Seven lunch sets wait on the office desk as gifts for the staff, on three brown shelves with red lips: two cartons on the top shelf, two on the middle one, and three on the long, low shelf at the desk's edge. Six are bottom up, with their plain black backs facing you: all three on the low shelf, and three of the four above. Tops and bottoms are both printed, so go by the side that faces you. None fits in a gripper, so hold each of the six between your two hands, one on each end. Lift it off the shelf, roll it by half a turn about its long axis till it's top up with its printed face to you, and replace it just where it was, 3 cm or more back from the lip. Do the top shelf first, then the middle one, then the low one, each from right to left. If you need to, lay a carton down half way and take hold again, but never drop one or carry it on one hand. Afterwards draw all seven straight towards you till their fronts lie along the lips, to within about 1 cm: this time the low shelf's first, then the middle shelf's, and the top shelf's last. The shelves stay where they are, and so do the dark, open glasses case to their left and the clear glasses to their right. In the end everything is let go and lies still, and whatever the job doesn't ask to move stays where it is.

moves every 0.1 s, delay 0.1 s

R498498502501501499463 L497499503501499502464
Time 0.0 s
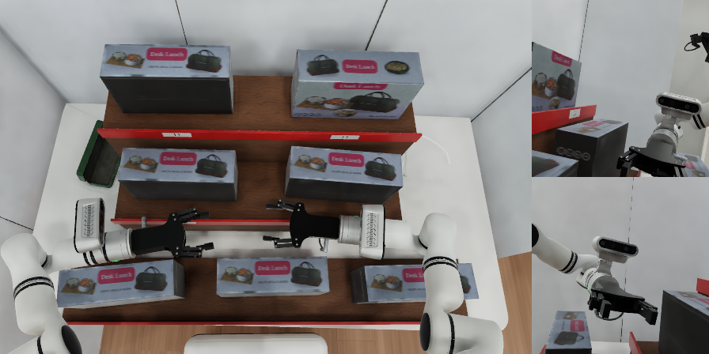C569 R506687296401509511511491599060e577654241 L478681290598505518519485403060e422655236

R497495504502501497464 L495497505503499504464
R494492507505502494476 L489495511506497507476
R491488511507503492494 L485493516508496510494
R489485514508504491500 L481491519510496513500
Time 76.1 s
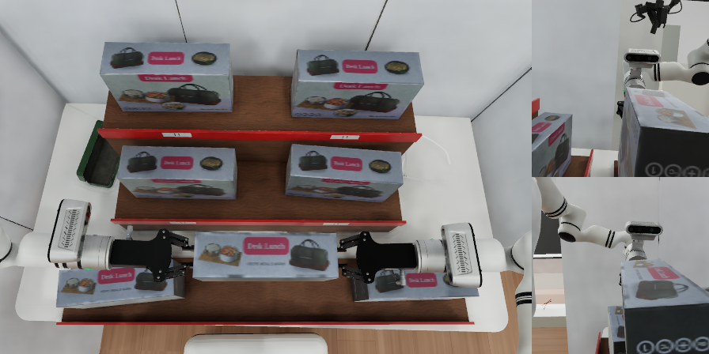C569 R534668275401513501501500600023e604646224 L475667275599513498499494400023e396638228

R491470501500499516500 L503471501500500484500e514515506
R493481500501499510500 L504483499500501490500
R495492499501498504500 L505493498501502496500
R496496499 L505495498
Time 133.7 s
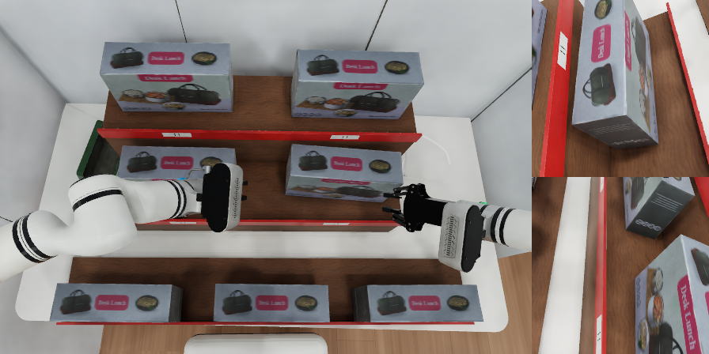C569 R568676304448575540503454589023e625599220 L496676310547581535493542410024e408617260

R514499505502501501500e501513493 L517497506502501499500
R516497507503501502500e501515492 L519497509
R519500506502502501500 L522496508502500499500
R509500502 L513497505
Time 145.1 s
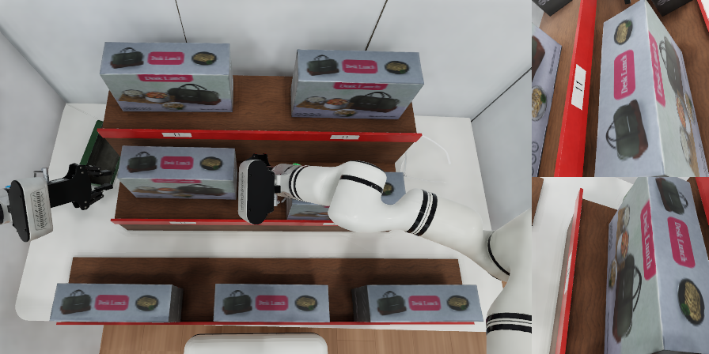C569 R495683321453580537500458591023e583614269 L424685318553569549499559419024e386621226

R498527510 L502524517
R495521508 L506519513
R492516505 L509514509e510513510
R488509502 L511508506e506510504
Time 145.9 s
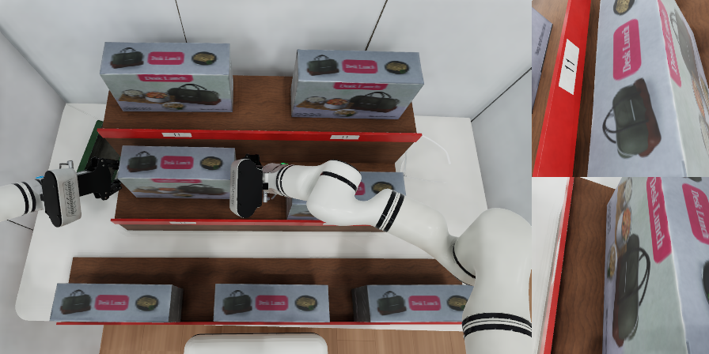C569 R491695326454581537501459591023e576621269 L428696326553569550499559419024e391629233

R484493484500498504500 L516496489500503497500
R484493479500497504500 L515496485500503497500
R484492477499497504500 L515496482500502497500
R484492476499496504500 L515496481500502497500
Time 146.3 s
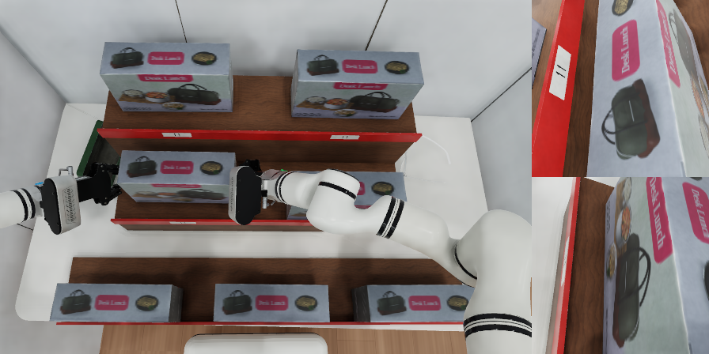C569 R491696322455581537501459591023e577622268 L429696322553569550499559420024e390629229

R484492478500497505500 L514496482500503497500
R484492481500497505500 L514496485500503497500
R484491484500497504500 L514495488499502497500
R484491485500497504500 L515495490499502496500
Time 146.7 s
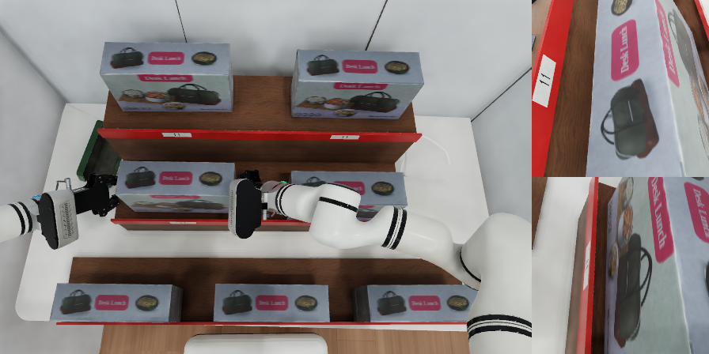C569 R491696316455581537501460591023e579623267 L429696316553569550499559419024e388629223

R484491486501497505500 L514496491500503497500e501505494
R484491487500497505500 L514495491500503497500
R485492488500497504500 L516496491500502497500
R485491488500497504500 L516496491500502497500
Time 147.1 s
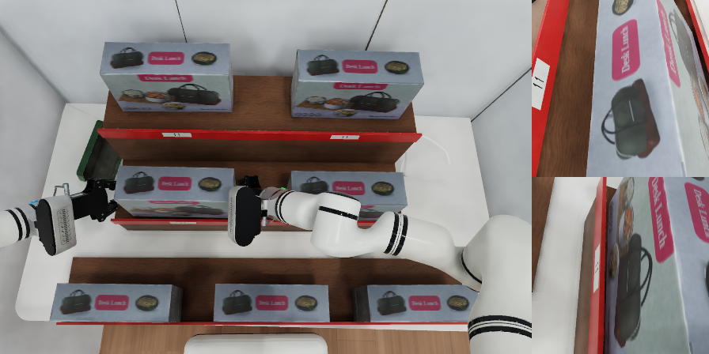C569 R491696314454581537501459591023e579623267 L428696314553569550499559419024e388629221

R485491488500497504500 L515495493500503497500
R484491490500497505500 L514496495500503496500
R484491492500497505500 L514496496500502496500
R484492493500497505500 L514496497499502497500
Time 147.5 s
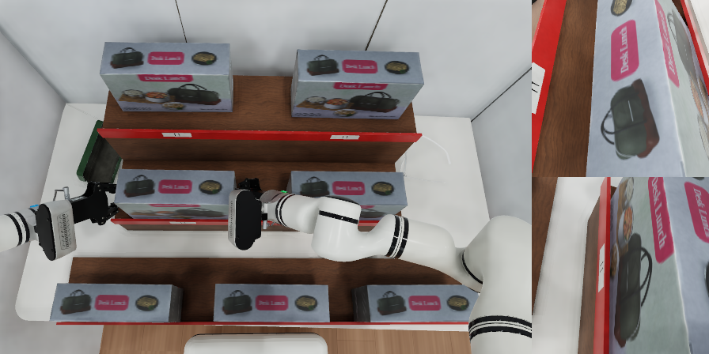C569 R491696312455581537501459591023e580623267 L429696313553568550499560420024e388629219

R484491493500497504500 L514495498500502497500
R484491493500498504500 L514495498500502497500
R484491493500498505500 L514495498500502497500
R483491493500497505500 L514496498500503497500
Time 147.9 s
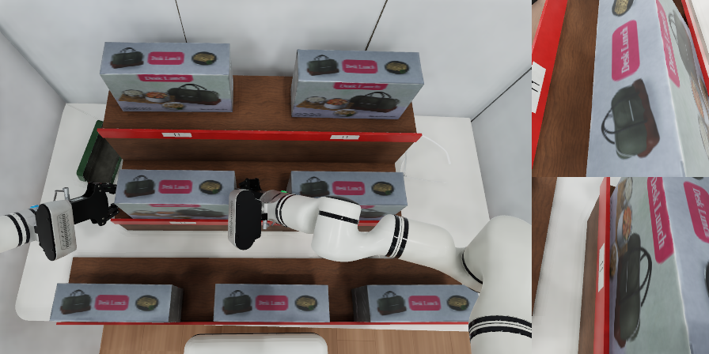C569 R491696312455581537501459591023e580623267 L429696312553568550500559419024e388629219

R483491492500497505500 L513496498500503497500
R483491493500497505500 L514496498500502497500
R492496496500498502500 L505499499500501499500
R501501499500500500500 L496503500500500500500
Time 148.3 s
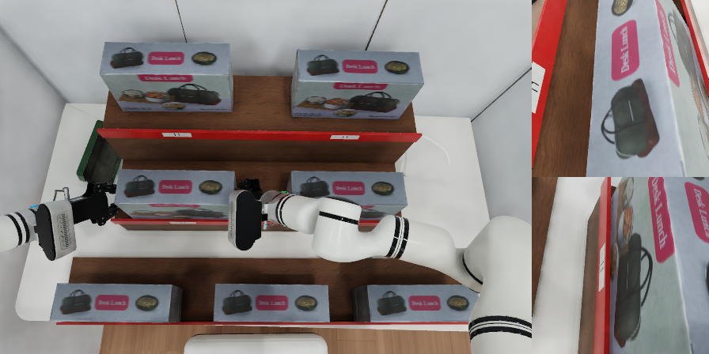C569 R491696312455581537500459591023e581623266 L428696312553568550499559420024e388629219

R508497498 L490499498
R514493497 L484495496
R517485502501500501500 L485486501501499501500
R516479505502499502500 L489479506501498502500
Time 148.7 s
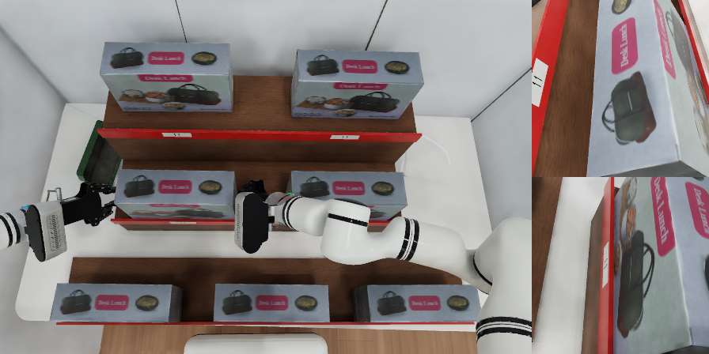C569 R495693311453581537500459591023e585621265 L424693312554568550499560420024e387628219

R518475506502499502500 L493473509502499502500
R521473507502500502500 L493471511503499502500
R522472508503499502500 L496471511503499502500
R523473507503499502500 L499471511502500502500
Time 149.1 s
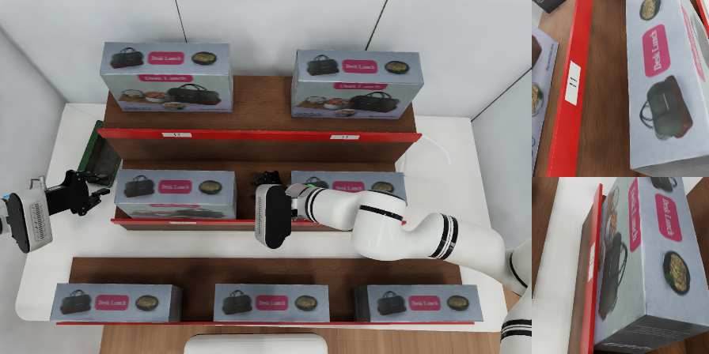C569 R501684313451578538499456590023e593616263 L422684316552568553500562421024e385623220

R524475508503500501500 L503473511502500501500e499494506
R525476508504500501500 L508474511503500501500e500497505
R527479508504500501500 L515478510
R529481509504500500500 L518479511502501500500
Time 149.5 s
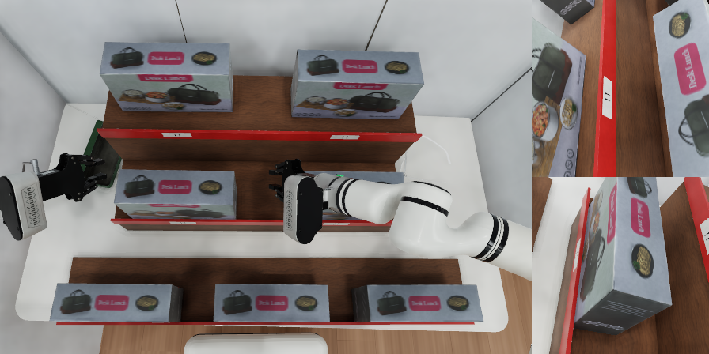C569 R511673315449575541498451587023e602609258 L425673320551566555500564423024e384620222

R530483510504500500500 L522481512
R529484509504500500500 L526484511502501500500
R529487509503501500500 L528485510
R528488509504501500500 L529488509502501500500
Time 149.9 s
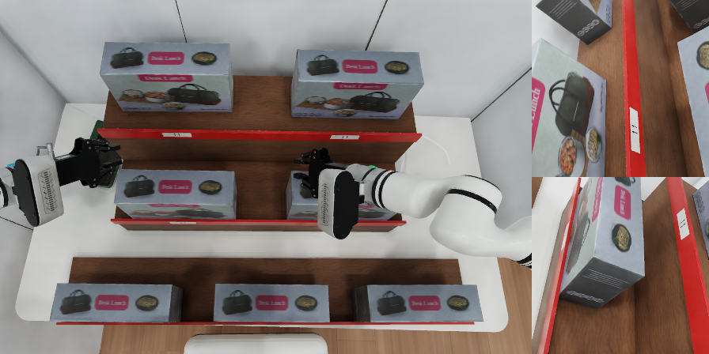C569 R524666319449573545497445584023e611604251 L437664324552564556500566425024e385618227

R528490510504502500500 L530488510e504502513
R527491509503501500500 L530489510502501500500
R527491509504501500500 L532490509
R527491510504502500500 L532491509502501500500
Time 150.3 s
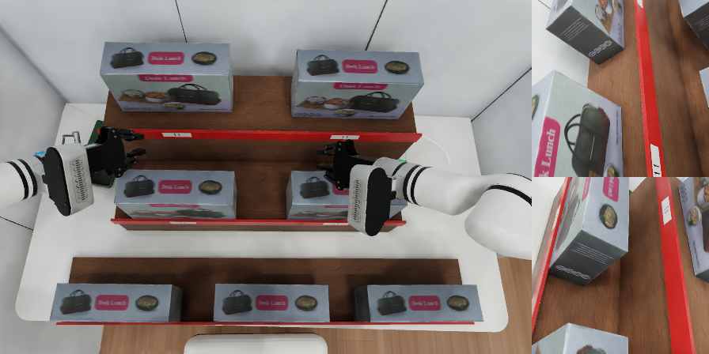C569 R535662322449570550497440580023e616601244 L449660328553563557500567426024e387617232

R526492509504502500500 L532490509
R526491509504502500500 L532491509502502499500
R527492509504502500500 L533491509502502499500
R526492510504502500500 L533491509502501500500
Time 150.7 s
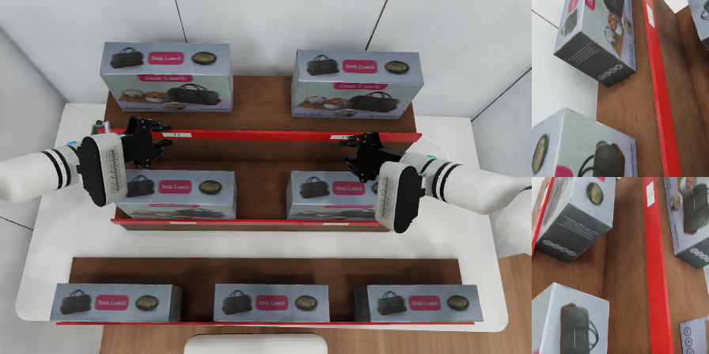C569 R545658325451567555497435576023e619600237 L463656331554561557500568427024e390616240

R526493510504502500500 L533490509503501500500
R525492509504502500500 L533491508e514504521
R525492509504502500500 L534492508502502500500e516505522
R525492510504502500500 L534492508
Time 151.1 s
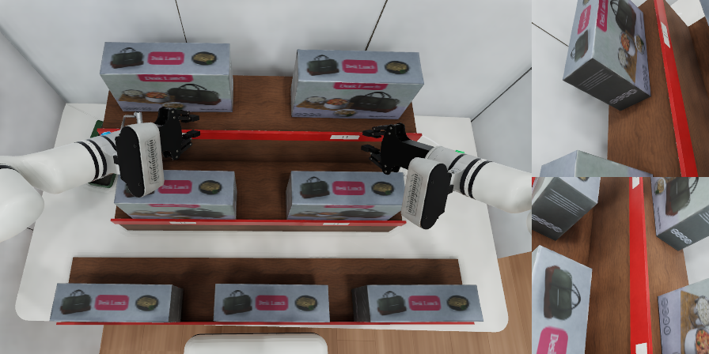C569 R554656329452564560497431572023e621601233 L474653334555560559500570429024e394616247

R526493510504503500500 L533493508502501500500
R525493509504503500500 L533493508
R525493509505502500500e503511489 L533493508
R525493509505502500500e503513490 L533492508502501500500
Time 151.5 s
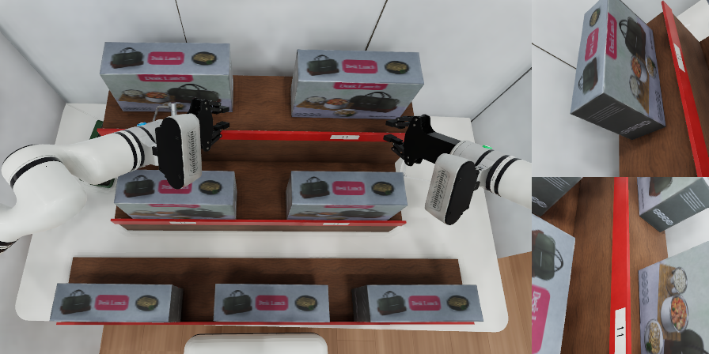C569 R566652333455560566498425566023e623603228 L490650337556558559500571430024e403616257

R524495508504503500500 L533493508
R524494508504503500500 L533493508502501500500
R514496505503502501500 L520496504
R512497504502501501500 L517497503
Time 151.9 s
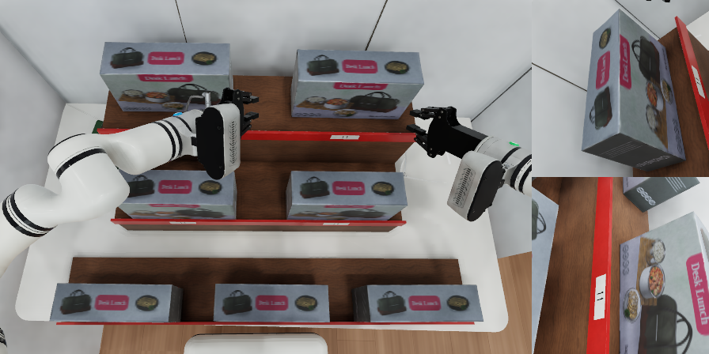C569 R575650336457556571500422562023e624606225 L501647340557556560500573432024e411616263

R513495505503501500500 L519497505
R515495506503502500500 L522495504
R508497503 L512498502
R507497503501501500500 L509499502501500500500
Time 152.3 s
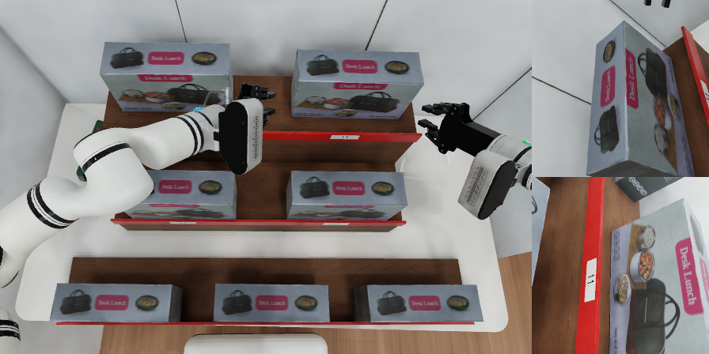C569 R580648337458554573500419559023e624608224 L508645341557556560499573432024e416615266

R507497503502501500500 L509500503
R508497503 L510499502
R506498502 L508498502
R505498502501501500500 L506499502
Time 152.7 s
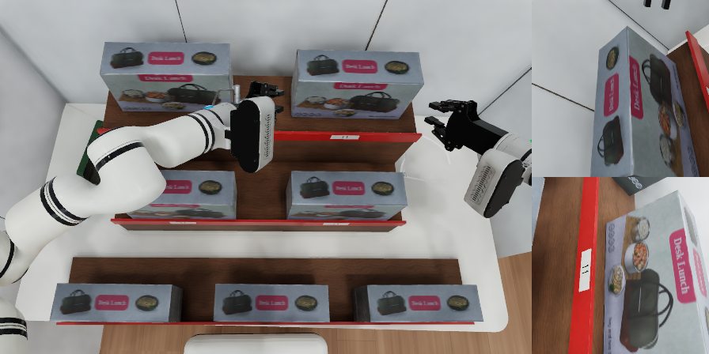C569 R583647339459553575500418558023e624609223 L512645342557556561500574433024e419615268

R504498501 L506500502501500501500
R504498501502500500500 L506500501
R504498502e499507499 L506500501
R504499502 L504500501
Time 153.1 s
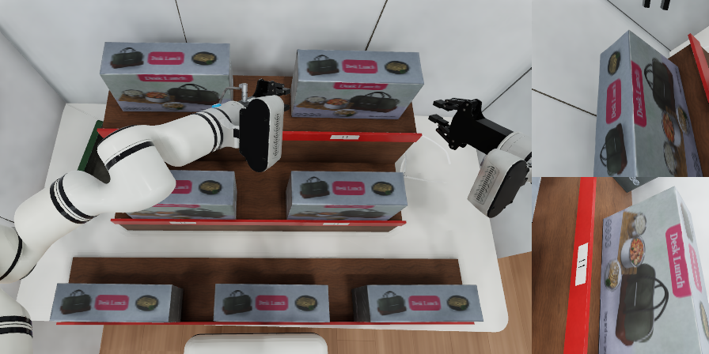C569 R585647339460551576500417556023e624609223 L514644343557555561499575433024e422614269

R502499501 L502500500
hold
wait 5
R500502504 L500504504
R500505508 L500507508
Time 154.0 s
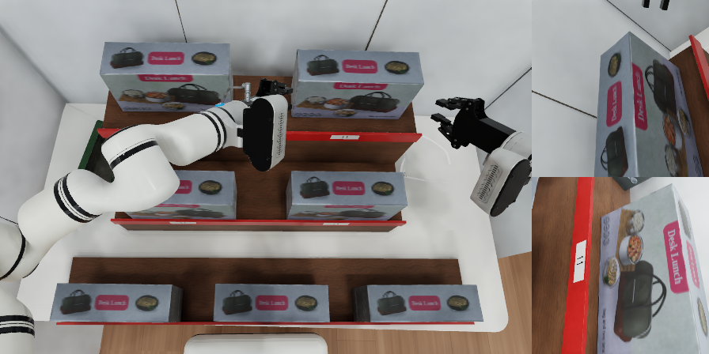C569 R585646340460551576501417556023e623611224 L515644343556556561499574433024e423614269

R499512515 L501513514
R499516521 L501517519
R497517525 L501520521
R496517526 L502519521
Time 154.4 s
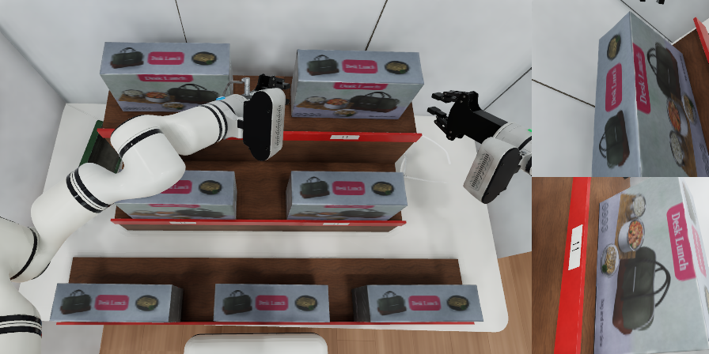C569 R586651347460551576500417556023e621614230 L514650350556556561499575433024e425616270

R495517524 L502519520
R495517523 L502519520
R493513519 L505514516
R490510514 L509510512
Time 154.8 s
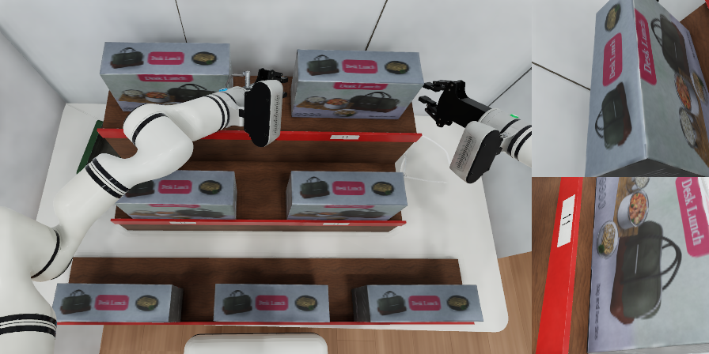C569 R586658357460551576500417556023e615618239 L515659359556556561499574433024e431619270

R487506508 L514505507
R485504503 L515502503
R482499499501498500500 L518495498501502498500
R480497497501497501500 L519492494501503496500
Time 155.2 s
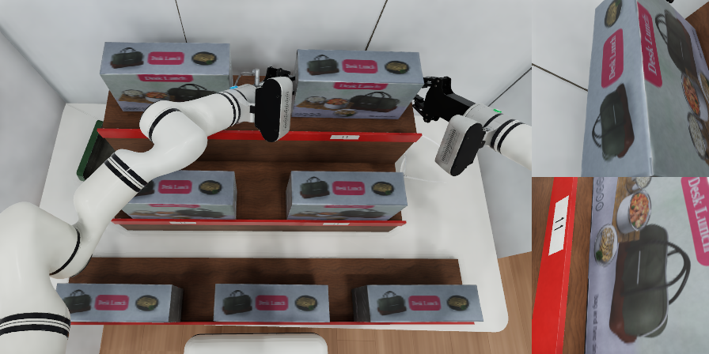C569 R582660360460551576501417556023e613620243 L519661362556556561499574433024e436619271

R481497491500497502500 L518492488501503496500
R483496486500496502500e503506492 L516492483501503497500
R484497482500496502500e504506489 L516492480501503497500
R483498482499496503500 L515492480501503497500
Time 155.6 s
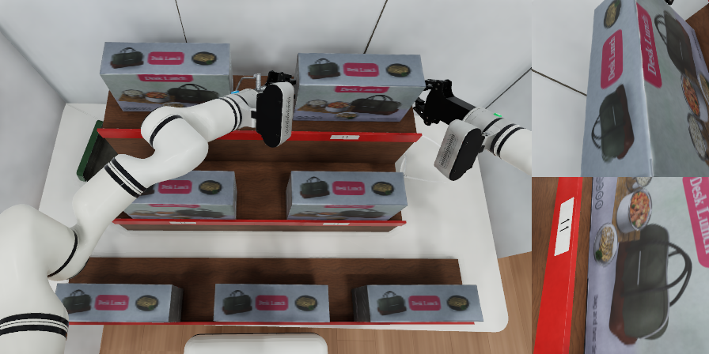C569 R582660358461551577501417555023e614621240 L519661359556556561500574433024e435620271

R483497485499496502500 L515492483501503497500
R483497486500496502500 L515492484501503497500
R483497487500496502500 L514492485501503497500
R483497489500497502500 L515492486501503497500
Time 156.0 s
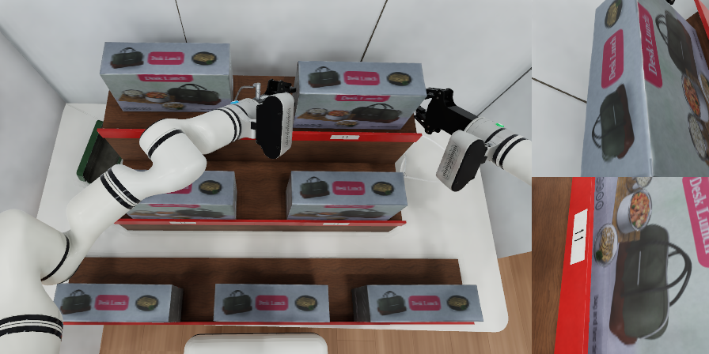C569 R582660353461551577501417555023e616621235 L519661354556555562500574433024e431622269

R483497490500497502500 L515492488501503497500
R484497490500496502500 L515492488501503497500
R484497489500496502500 L515492487501503497500
R483497490499496502500 L515492488501503497500
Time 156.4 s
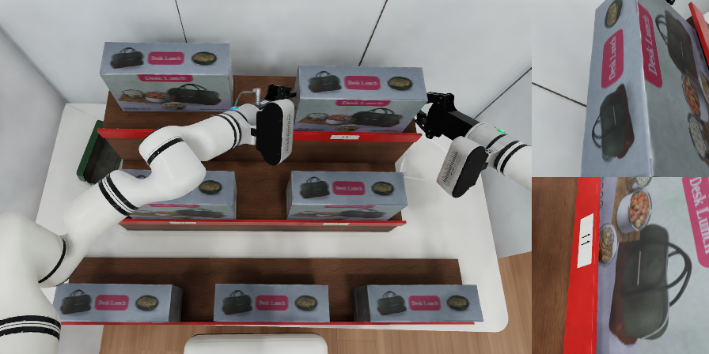C569 R582660350461550577501417555023e617621233 L519661351556555562500575433024e430623269

R483497493499496502500 L515492490500503497500
R483497495500496502500 L515492492500504497500
R483497495500497502500 L514492493501503497500
R483497495499497502500 L514492494501503497500
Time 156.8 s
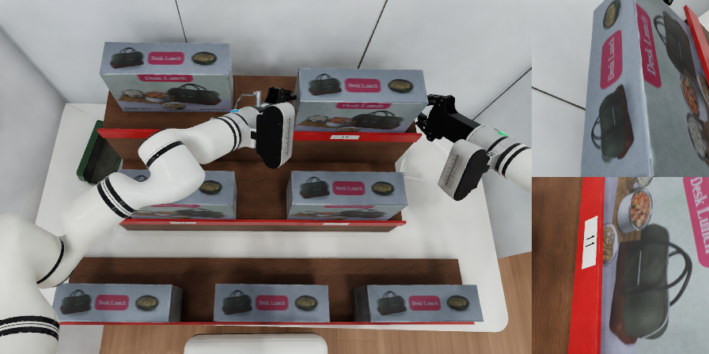C569 R582660350461551577501417555023e618621232 L519661351556556561499575433024e430623269

R483497496500496502500 L515492493501503497500
R484497496500496502500 L515492493500503496500
R484497496499497503500 L515492493500503497500
R484497496499497503500 L515492493500503497500
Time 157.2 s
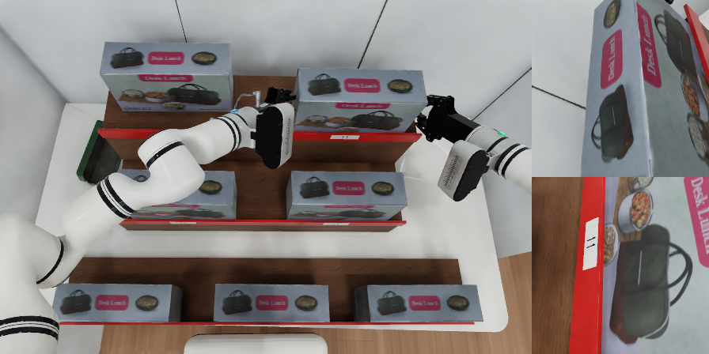C569 R582660350461551577500417555023e618621232 L519661351556556561499575433024e429623269

R484497496500497502500 L515492494501503497500
R493500498500498501500 L507497497500501498500
R502503499500500499500 L498502500500500500500
R509500497 L491498498
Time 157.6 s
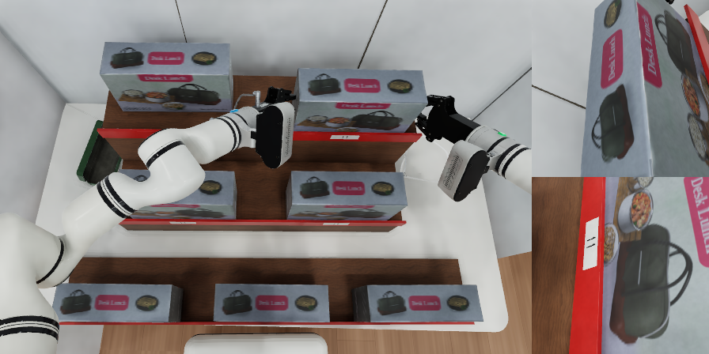C569 R582660350461551577501417555023e618621231 L519661351556556561499574433024e428623268

R515497495 L485495495
R516495487498501500500 L477494496
R512494478497503499500 L472495496501498500500
R507492473497502498500 L467495496501498501500
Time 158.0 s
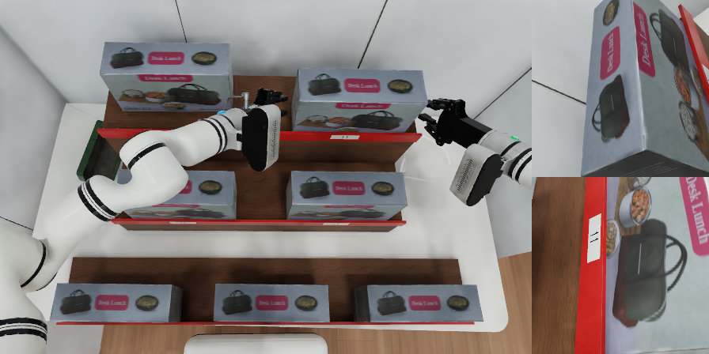C569 R586659345461552576501418557023e620619228 L513660349556555561499575433024e423623267

R506492473498502497500 L464496495501498502500
R500491476498502498500 L462494496502498501500
R494490479e506489484 L464495496502498501500
R486489484499499498500e504491491 L463494497501497501500
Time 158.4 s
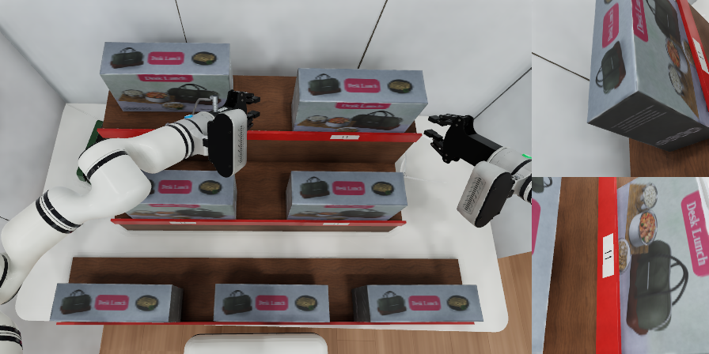C569 R584654334463555575502420559023e624612220 L497658347553555564499576435024e411622261

R479491486 L464494497502498501500
R473489491 L464495498
R470490494500498499500 L466495499501498501500e479489484
R468490497 L469493500502497501500
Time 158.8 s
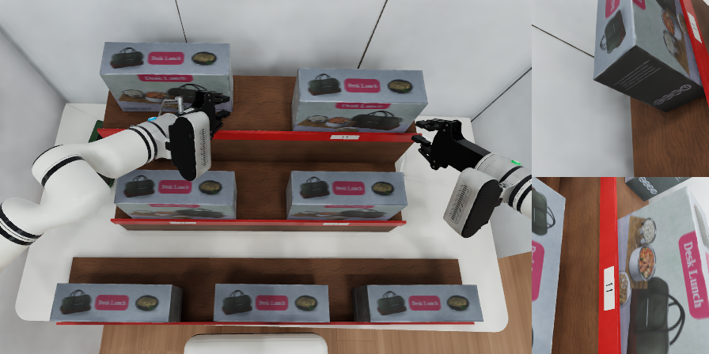C569 R575650330463556574501421561023e624608219 L484656346552555566499577436024e403620255

R467490499500498500500 L471494499
R465490501 L472496499501498501500
R465492501500498499500 L472495500
R465492501 L474495499502499500500
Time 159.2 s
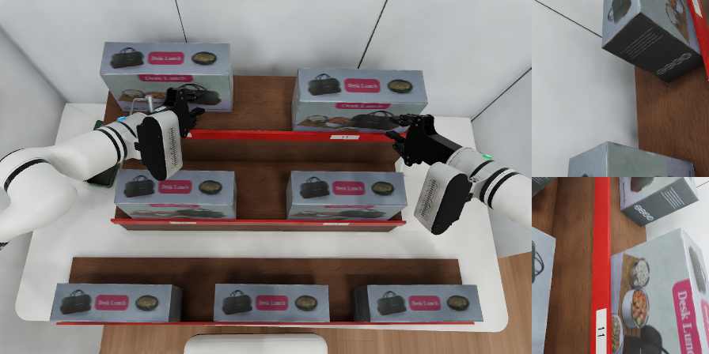C569 R559646331461557573501421562023e623606227 L471654346549555568499578438024e396616249

R465492502500498500500 L473494499502498500500
R464492502 L474495498
R463493502500498500500 L475494498502498501500
R463493503 L473495499501497501500
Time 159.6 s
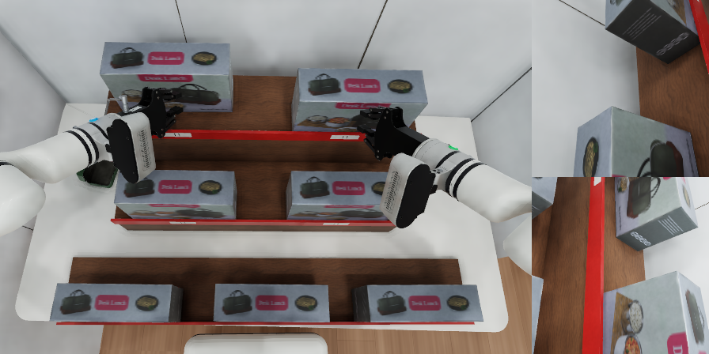C569 R547644332460557572501422562023e619606237 L462653346547553570500579439024e392615245

R463494503500498500500 L474495498
R463495504 L474495498501499500500
R463496505499498500500 L474497497501498500500
R463497505 L473496497501498500500
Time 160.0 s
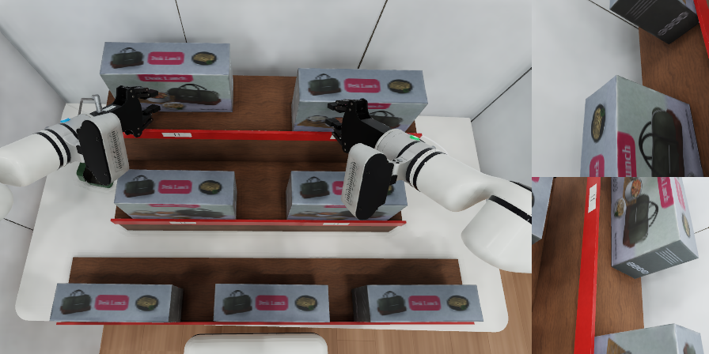C569 R531641335459558570500423563023e610606251 L451651345545553572500580440024e388613239

R463497506 L473495497502498501500
R464499507499499500500 L474496497
R464500507 L474496497501498501500
R464502507 L474495497
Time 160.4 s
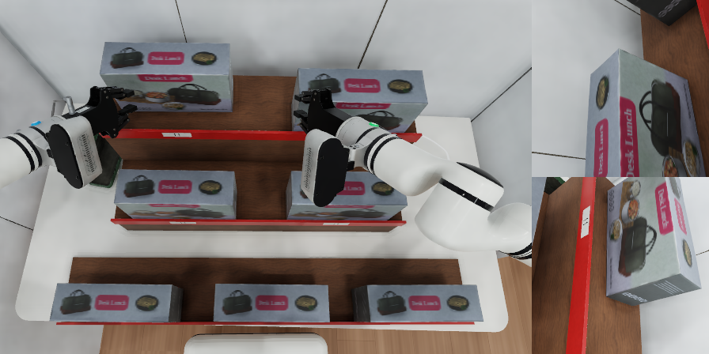C569 R518641338458558570500423564023e600607260 L442650344543552574500582442024e386613234

R463503508499499500500 L474496496501499501500
R478502504 L484498498
R481501503 L487499498
R480503506499500499500 L485497498501499500500
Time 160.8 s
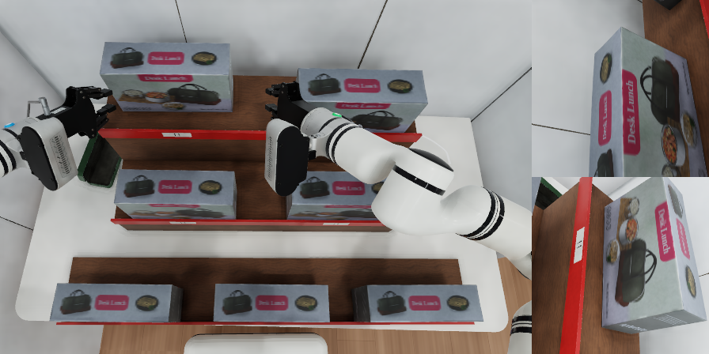C569 R507641341458559569500424565023e590607267 L433648344542552575500582443024e385613231

R478503505 L484497498
R487502502 L491498499
R490502502 L492498499
R490502504499500500500 L492498499
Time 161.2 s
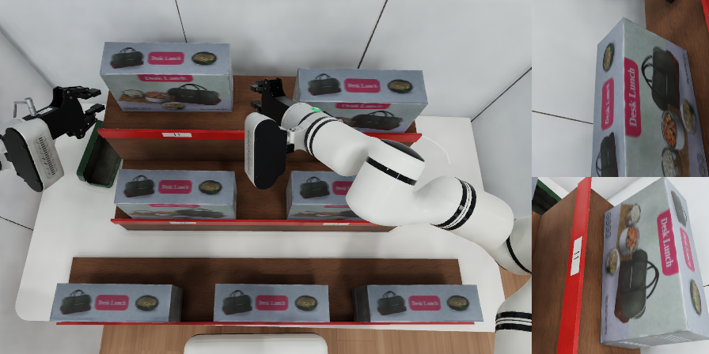C569 R500643344458560568499425566023e583607270 L428648343541551575501583444024e384613229

R489502503e489494504 L492498499500499501500
R490501502 L493498499
R493500502 L494498499e501505498
R494501502 L495498499e501506498
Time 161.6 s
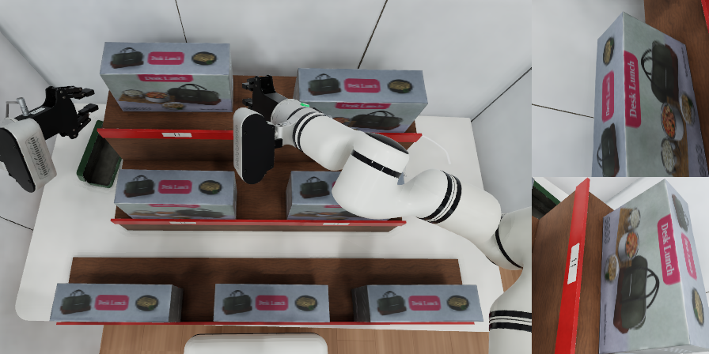C569 R497643345458560568499425566023e580606271 L426647343540551576500583444024e384613228

R494502502 L496499499
R493501502 L495499500501499500500
R494501502500500499500 L496499500
R497500501 L498499500
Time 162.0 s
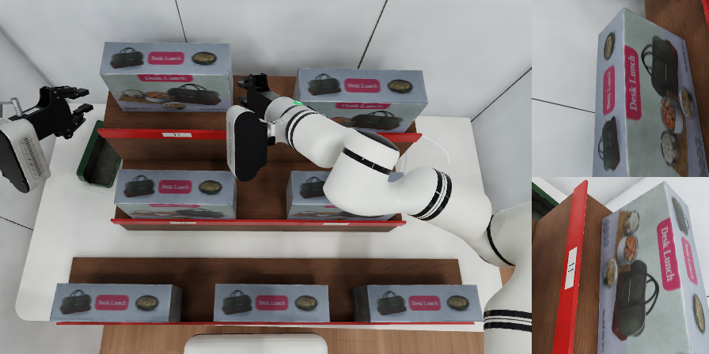C569 R494643346458561568499425566023e578605272 L424647343540551576500583444024e384615228

hold
hold
hold
R501504504 L499502504
R500507507 L499505508
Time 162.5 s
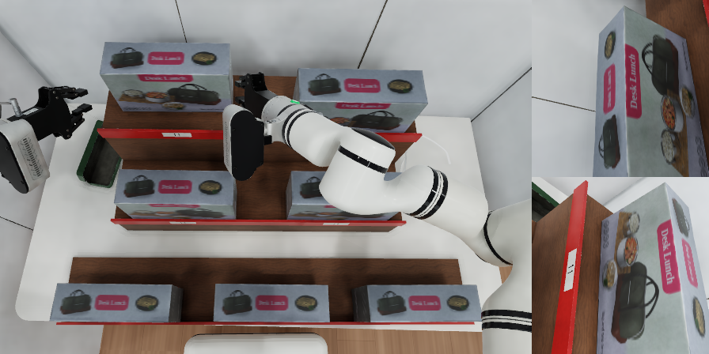C569 R494643346458561568499425566023e577605272 L423647343540551576501583444024e385615228

R499514513 L500510516
R498519519 L500515523
R499522522 L501517525
R497521522 L502517525
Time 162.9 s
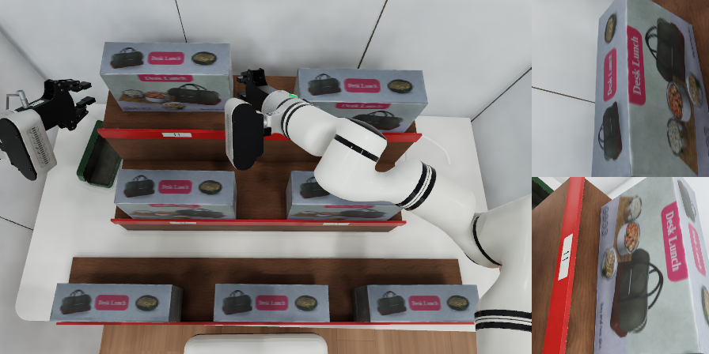C569 R494650354459561568498425566023e574609272 L422653352539551577501583445024e388618236

R498521521 L502517525
R497520519 L502516524
R493515514 L506512519
R490512510 L510509514
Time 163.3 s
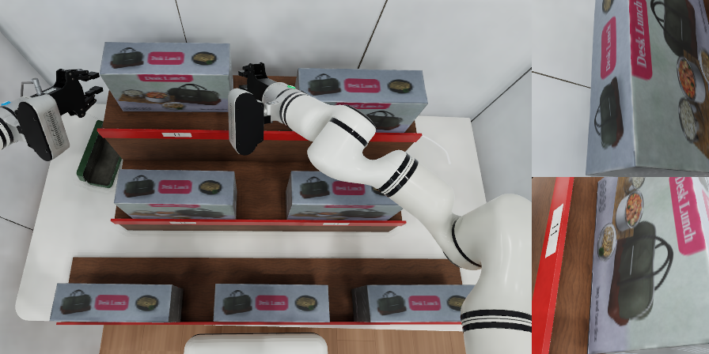C569 R494658362459561568498425566023e570611272 L422658360539551577501583445024e394621244

R485506505 L513506509
R484503501 L514503505
R479497495500498502500 L518499501500502499500
R477494492500496504500 L520496499500504498500
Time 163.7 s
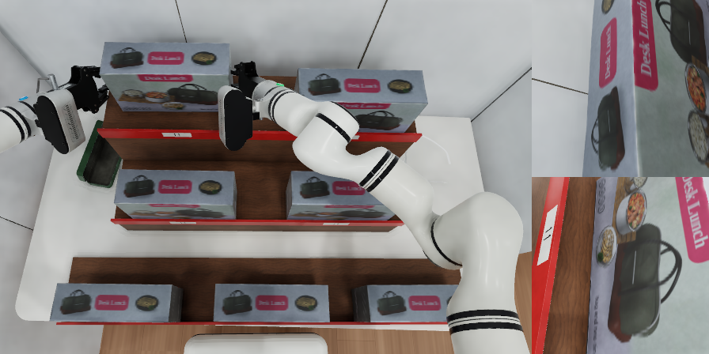C569 R490660365459561568499425567023e564612273 L426661364539551577501583444024e396622247

R480494487500496504500 L519496494500504498500
R482494483500497504500 L517496490500504498500e499507494
R482494477501497503500 L517496486500504498500e497508490
R483494475501497502500 L518497484500504497500
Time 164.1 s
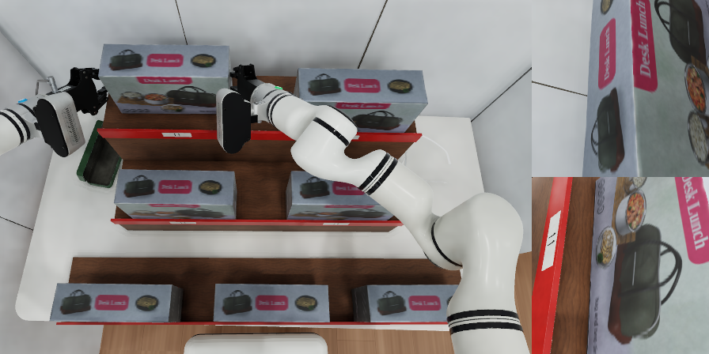C569 R490660362460561568500426567023e565613272 L426660361539551577500583444024e395623245

R483494476501496502500 L517497483500504497500
R482494477500496503500 L516496484500504498500
R482494479500496503500 L516496486500504498500
R482494481501496504500 L516496489500504498500
